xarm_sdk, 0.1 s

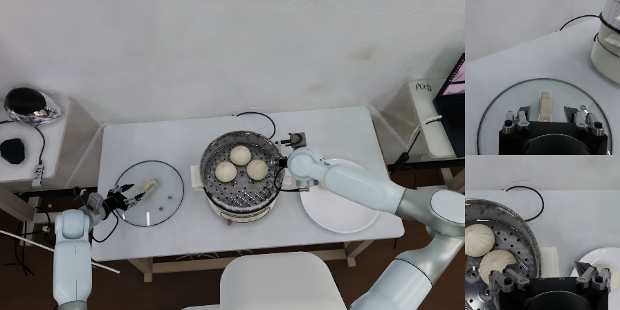R 576 -194 241, 50 0 -86, 1 -100 0, 89. L 574 360 96, 61 -51 -61, -65 -76 -1, 57. Camera 0 18 1390, 47 -2 -88, -8 -100 -2
right.set_servo_cartesian([576.2, -193.6, 241.4, 179.7, -30.2, 0.5])
right.set_gripper_position(844)
left.set_servo_cartesian([574.1, 359.9, 96.3, -179.4, -52.5, -40.7])
left.set_gripper_position(543)

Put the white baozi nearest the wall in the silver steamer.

right.set_servo_cartesian([571.7, -235.1, 241.1, 179.7, -30.2, 0.9])
right.set_gripper_position(850)
left.set_servo_cartesian([579.6, 359.9, 93.5, -180.0, -52.3, -40.4])
left.set_gripper_position(531)
